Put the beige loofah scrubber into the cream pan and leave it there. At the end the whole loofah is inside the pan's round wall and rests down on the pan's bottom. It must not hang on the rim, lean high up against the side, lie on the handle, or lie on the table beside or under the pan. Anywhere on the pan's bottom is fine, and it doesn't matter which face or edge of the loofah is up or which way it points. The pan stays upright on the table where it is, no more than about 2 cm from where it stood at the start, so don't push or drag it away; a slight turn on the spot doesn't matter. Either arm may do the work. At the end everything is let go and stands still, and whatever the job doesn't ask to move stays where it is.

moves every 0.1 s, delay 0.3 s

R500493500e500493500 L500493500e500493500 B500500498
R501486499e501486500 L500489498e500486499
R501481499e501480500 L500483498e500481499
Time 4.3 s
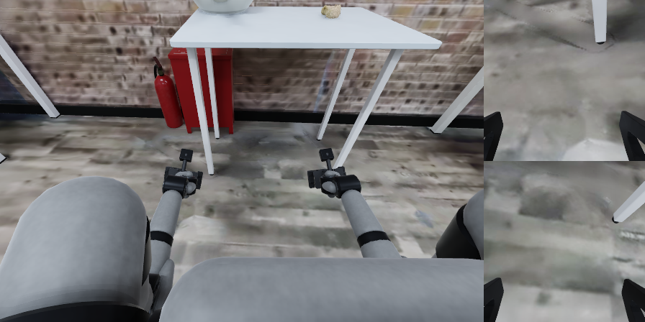C546 R586653381510567574598482503089e578599265 L446654380485567573597523499089e458599264

R501479500e500478500 L500481498e500479499
R501478500e500478500 L499481498e500478499
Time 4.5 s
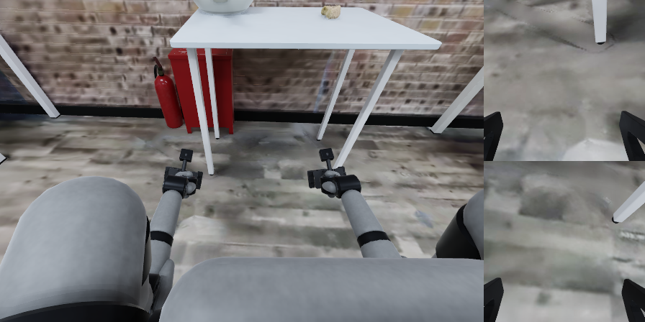C546 R586653381510567574598482503089e578599265 L446654380485567573597523499089e458599264

R501478500e500478500 L500481498e500478499
R501478500e500478500 L500480498e500479499
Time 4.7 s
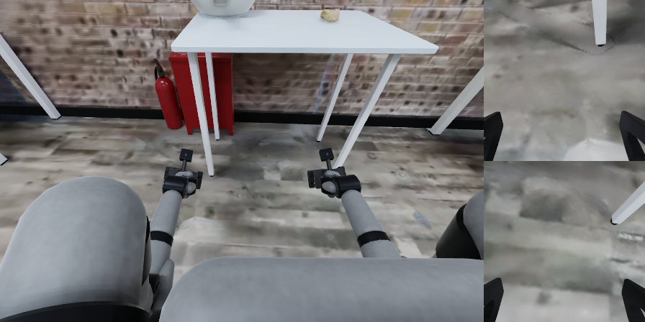C546 R586653381510567574598482503089e578599265 L446654380485567573597523499089e458599264

R501478500e501478500 L500480498e500479499
R501478500e501478500 L500481498e500478499
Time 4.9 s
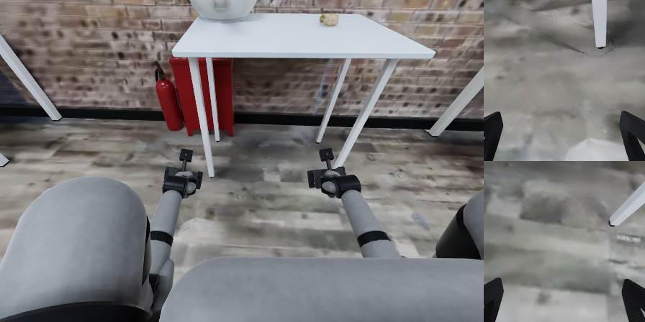C546 R586653381510567574598482503089e578599265 L446654380485567573597523499089e458599264

R501478500e500478500 L499480498e500478499
R501478500e500478500 L499480498e500478499
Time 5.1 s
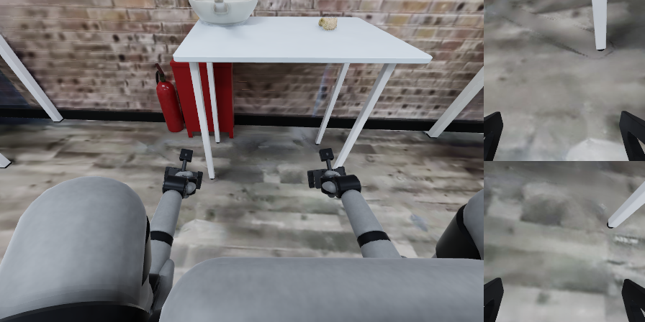C546 R586653382510567574598482503089e578599265 L446654380485567573597523499089e458599264

R501478499e500478500 L499481498e500478499
R501478499e501478500 L500481498e500478499
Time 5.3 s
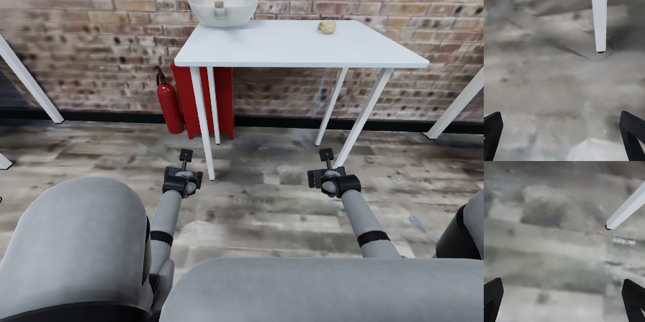C546 R586653382510567574598482503089e578599265 L446654380485567573597523499089e458599264

R501478499e501478500 L500480498e500478499
R501478500e500478500 L500480498e500478499
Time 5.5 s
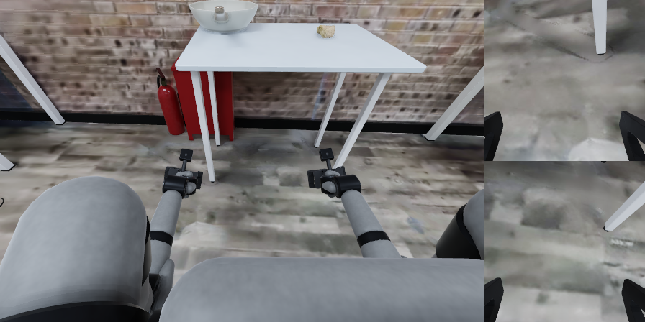C546 R586653382510567574598482503089e578599265 L446654380485567573597523499089e458599264

R501478500e500478500 L499480498e500478499
R501479499e501478500 L499481498e500478499
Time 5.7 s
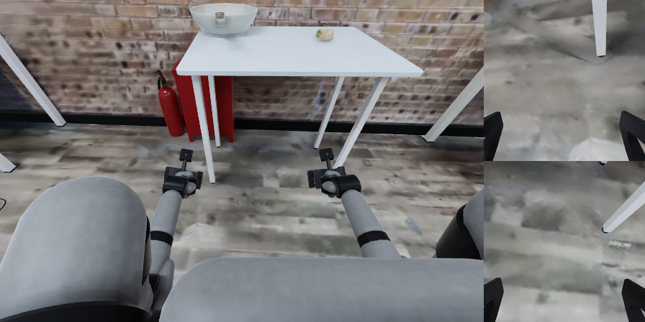C546 R586653382510567574598482503089e578599265 L446654380485567573597523499089e458599264

R501479499e500478500 L499481498e500479499
R501478499e500478500 L499480498e500479499
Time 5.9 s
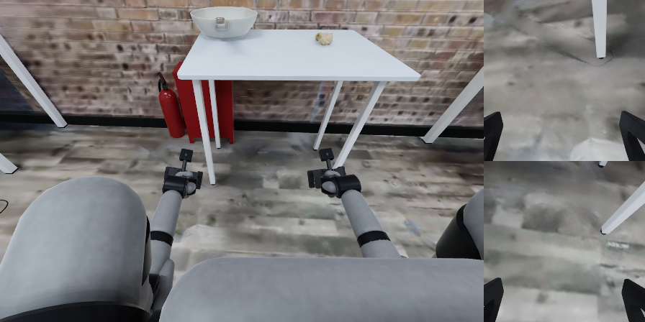C546 R586653382510567574598482503089e578599265 L446654380485567573597523499089e458599264

R501479499e500478500 L500480498e500478499
R501478500e501478500 L500481498e500478499
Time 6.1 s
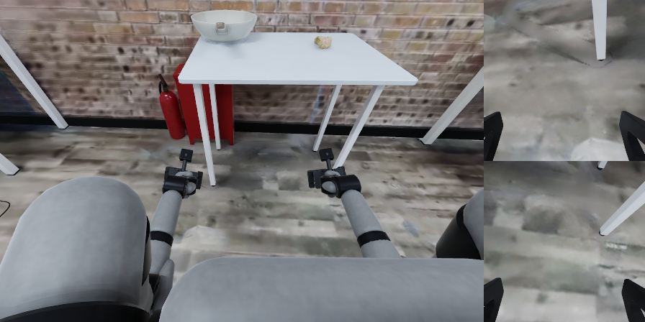C546 R586653382510567574598482503089e578599265 L446654380485567573597523499089e458599264

R501478500e501478500 L499481498e500478499
R501479499e500478500 L499480498e500479499
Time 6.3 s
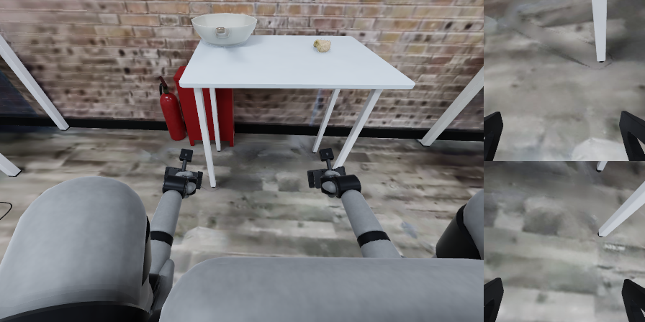C546 R586653382510567574598482503089e578599265 L446654380485567573597523499089e458599264

R501478499e500478500 L499480498e500478499
R501478499e500478500 L499481498e500478499
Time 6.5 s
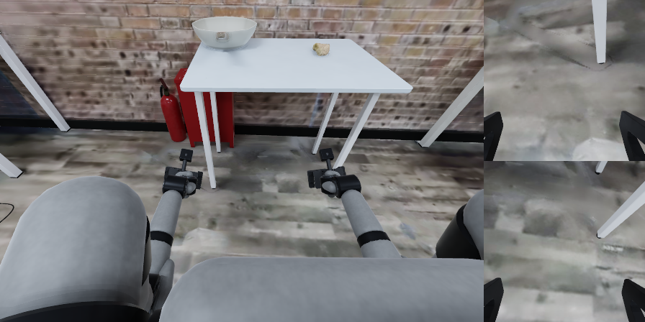C546 R586653382510567574598482503089e578599265 L446654380485567573597523499089e458599264

R501478500e501478500 L500481498e500478499
R501478500e501478500 L500480498e500479499
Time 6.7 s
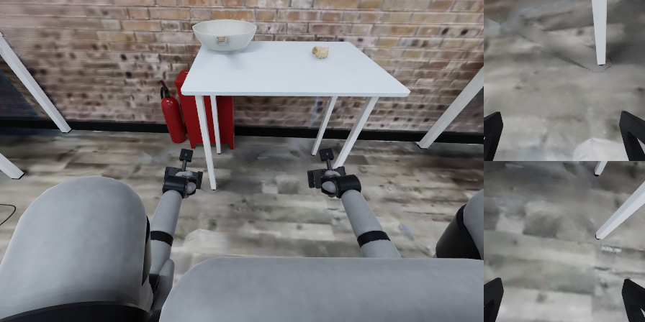C546 R586653382510567574598482503089e578599265 L446654380485567573597523499089e458599264

R501479499e500478500 L499480498e500479499
R501479499e500478500 L499481498e500478499
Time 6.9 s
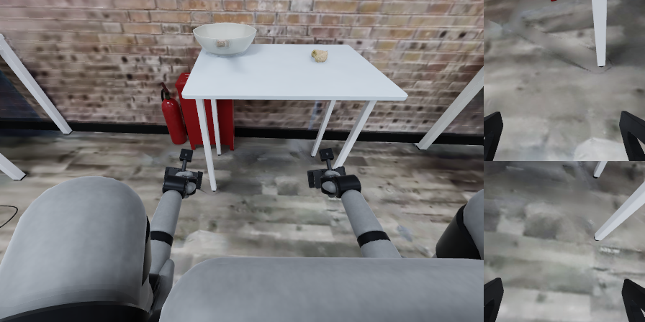C546 R586653382510567574598482503089e578599265 L446654380485567573597523499089e458599264

R501478499e500478500 L499480498e500478499
R501478500e501478500 L499480498e500478499
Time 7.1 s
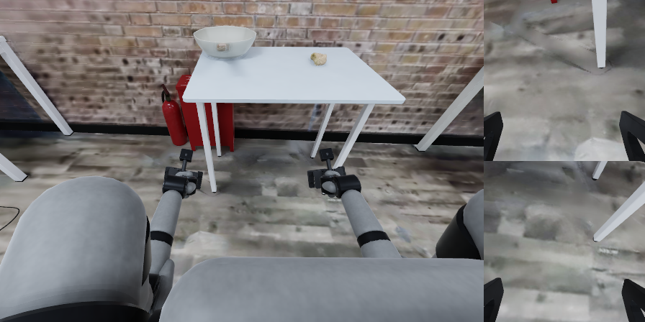C546 R586653382510567574598482503089e578599265 L446654380485567573597523499089e458599264

R501478500e501478500 L500481498e500479499
R501479499e500478500 L499481498e500478499
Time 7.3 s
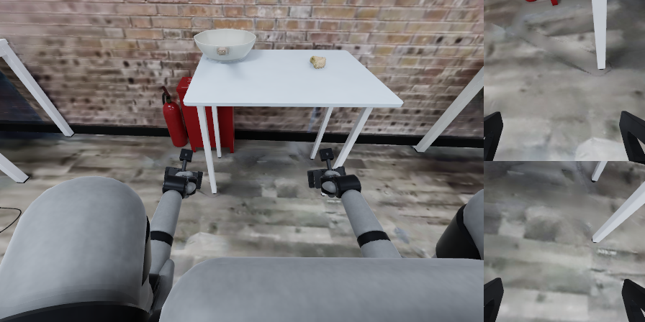C546 R586653382510567574598482503089e578599265 L446654380485567573597523499089e458599264

R501478499e500478500 L499480498e500478499
R501478499e500478500 L499480498e500478499
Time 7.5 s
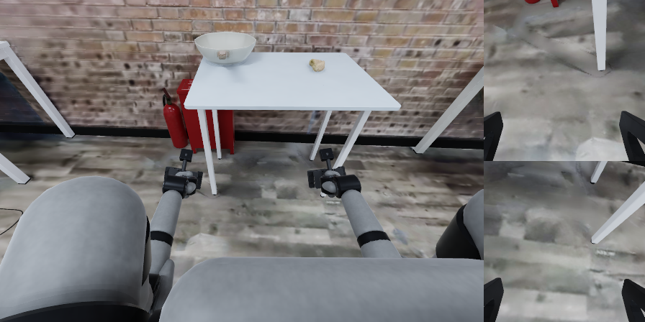C546 R586653382510567574598482503089e578599265 L446654380485567573597523499089e458599264

R501478500e501478500 L500481498e500479499
R501478500e501478500 L499481498e500479499
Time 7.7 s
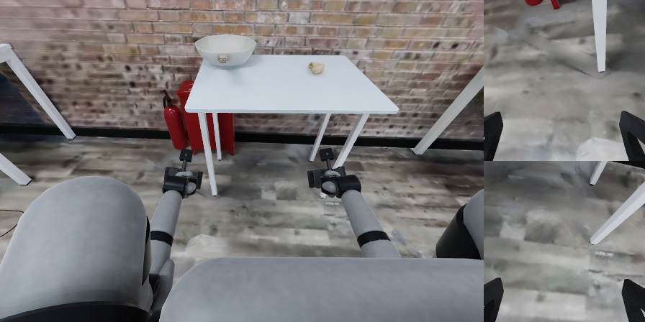C546 R586653382510567574598482503089e578599265 L446654380485567573597523499089e458599264

R501479499e500478500 L499480498e500478499
R501478499e500478500 L499480498e500478499
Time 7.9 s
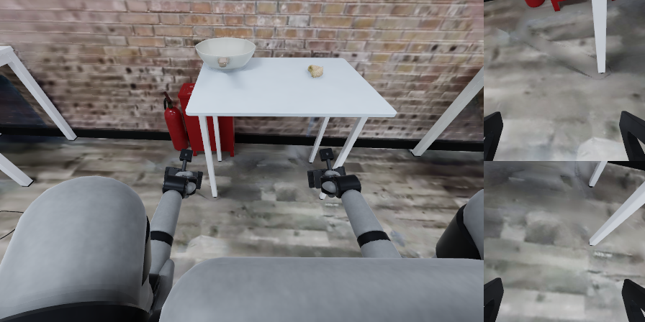C546 R586653382510567574598482503089e578599265 L446654380485567573597523499089e458599264

R501479499e500478500 L499480498e500478499
R501478500e501478500 L500481498e500479499
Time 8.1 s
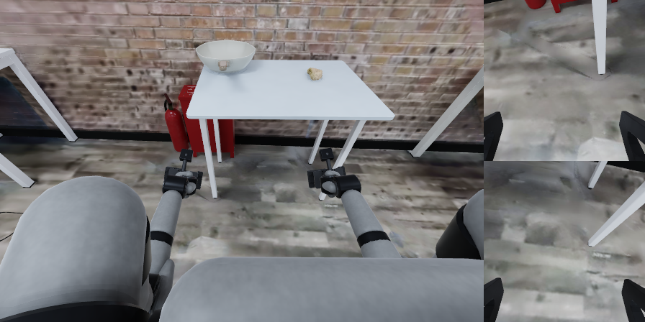C546 R586653382510567574598482503089e578599265 L446654380485567573597523499089e458599264

R501478500e501478500 L500480499e500478499
R501479499e500478500 L499479499e500478500
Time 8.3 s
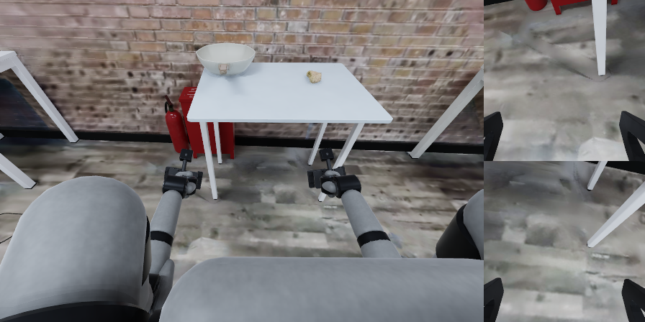C546 R586653382510567574598482503089e578599265 L446654380485567573597523499089e458599264

R501478499e500478500 L499479499e500478499
R501485499e500485500 L500486499e500485500
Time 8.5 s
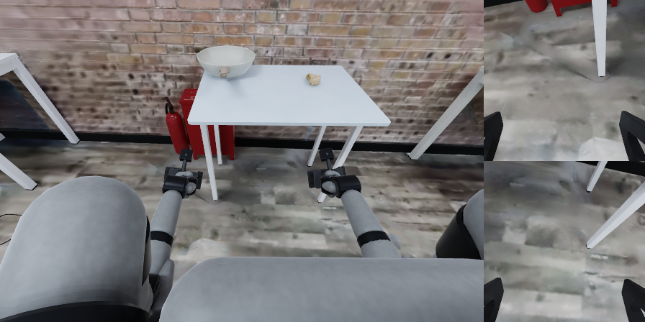C546 R586653382510567574598482503089e578599265 L446654380485567573597523499089e458599264

R501492500e501492500 L500493499e500492500
R501498500e501497500 L499498499e500497500
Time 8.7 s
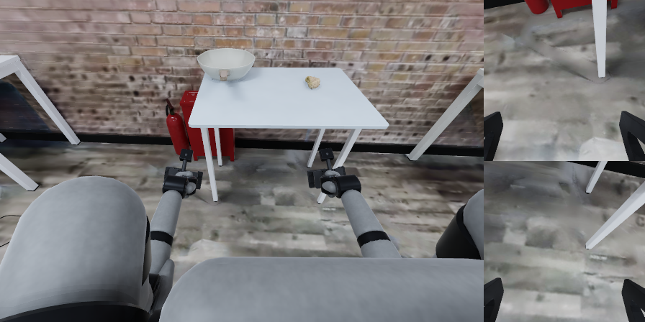C546 R586653382510567574598482503089e578600265 L446654380485567573597523499089e458600264

Re500499500 Le500499500
Re500499500 Le500499500
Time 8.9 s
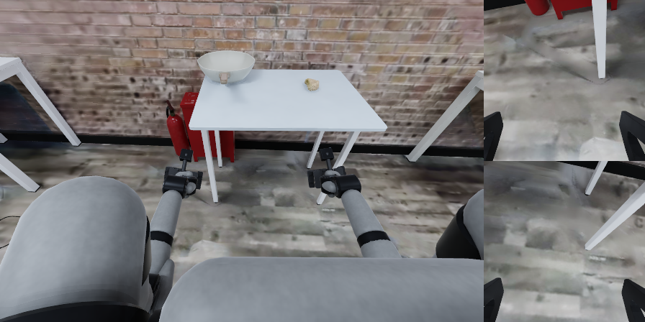C546 R586653382510567574598482503089e578600265 L446654380485567573597523499089e458599264

hold
hold
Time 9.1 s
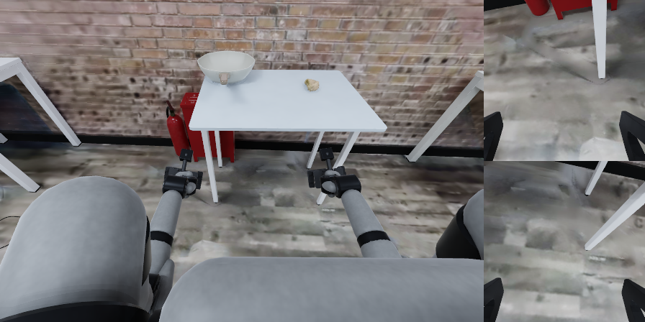C546 R586653382510567574598482503089e578599265 L446654380485567573597523499089e458599264

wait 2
R510491496498500501500 L500490500501500500500
R520482494497500501500 L499481500503500500500
R535469491496499501500 L498469500505499500500
R541464488495499502500 L495465498505499500500
R545460488495499502500 L495462498506499500500
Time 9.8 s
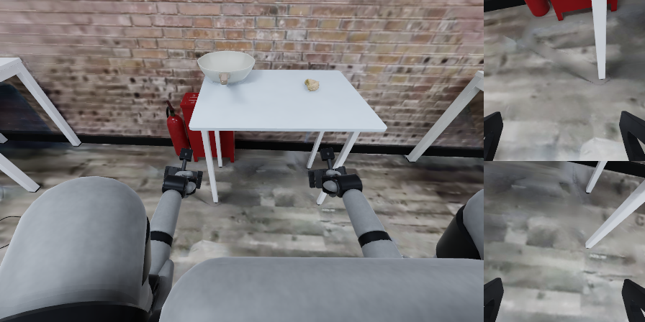C546 R589650381509568572599484503089e580599264 L447650381485565574597523499089e457600263

R543461487494499501500 L495460498506499500500e504504490
R542460488494499501500 L496460498506499500500e506504492
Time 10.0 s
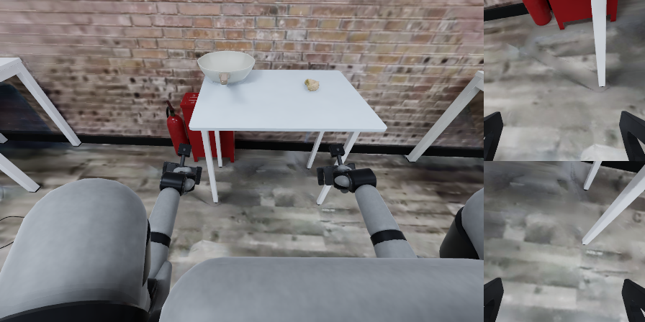C546 R597643378507571570599486504089e585597262 L446643381485562577597522501089e456600261

R542458489495499502500 L498460498506499500500
R543458489495498502500 L499460498506499500500
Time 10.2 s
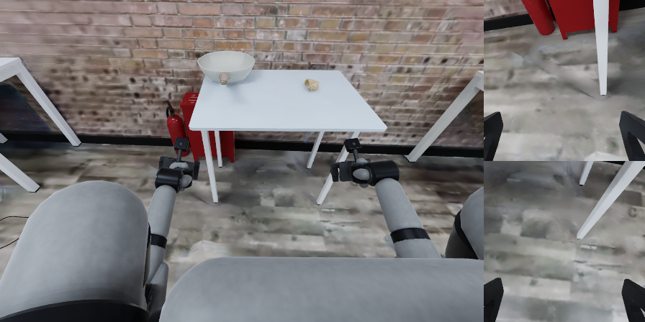C546 R606636375506574567599487505089e592594262 L445634381484558580597523503089e456601259

R543459488494498502500 L497459499506499500500
R543458488494499501500 L497459499506499499500
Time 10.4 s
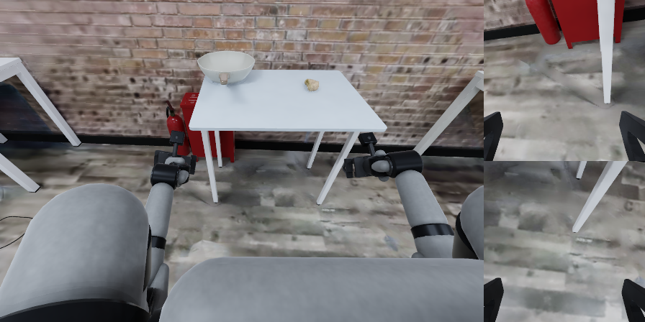C546 R614629373504577564599490506089e598590262 L444626381483554582597523504089e457601258

R544458488494499501500 L497458499507499500500
R544460487493499502500 L497457499507500500500
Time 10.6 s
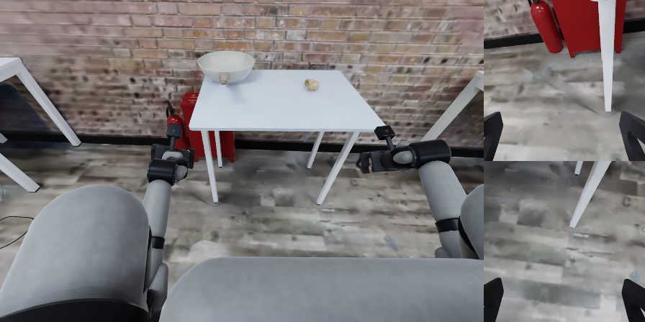C546 R622621370501579561599492508089e604585262 L444617381483550585597523506089e457601258

R546459486493500502500 L497457500506500500500
R545457487494500501500 L496458500506499500500
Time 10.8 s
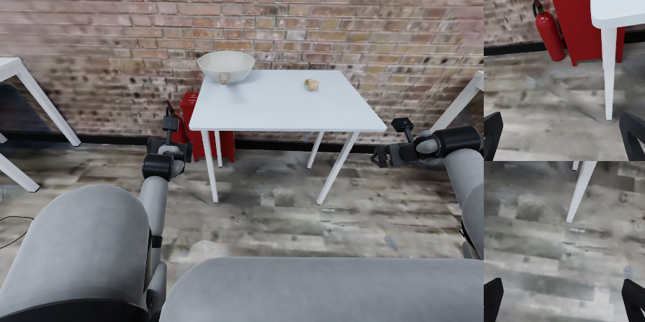C546 R630613368499582558599494510089e610578262 L443609381482546587597522508089e456601258

R545457487495500501500 L499456501507500500500
R538463489495499501500 L499462501506500500500
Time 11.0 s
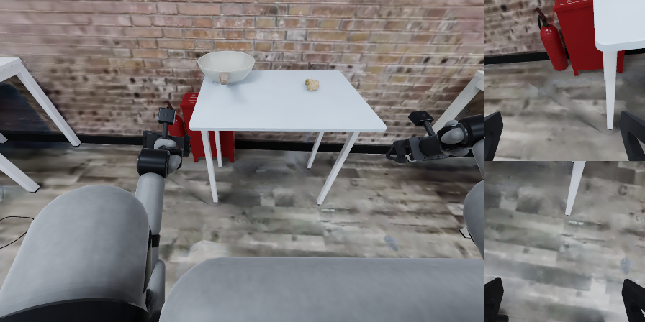C546 R637608366498584554599496510089e615572262 L442603380482544588597522509089e456601258

R530470492496499501500 L499469501505500499500
R514484496 L500483501
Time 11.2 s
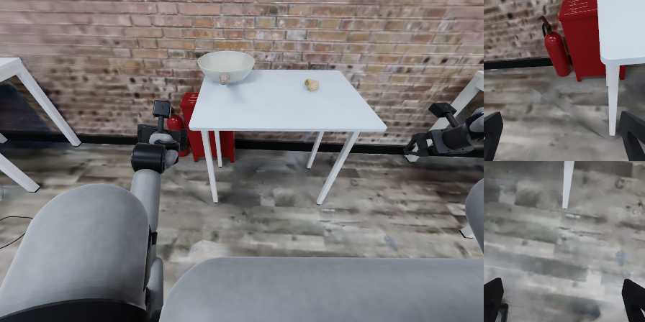C546 R648598363496586550600499510089e620560263 L441594380481539590597522511089e456600259

R505493499 L501492501
R498501500 L502498500
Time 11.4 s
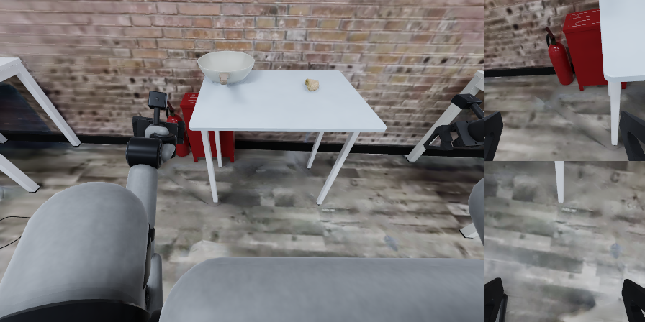C546 R654592361495588547599500510089e623553263 L441588380481536591597522512089e455600260

R497501501 L502498500
R497501501 L502498500
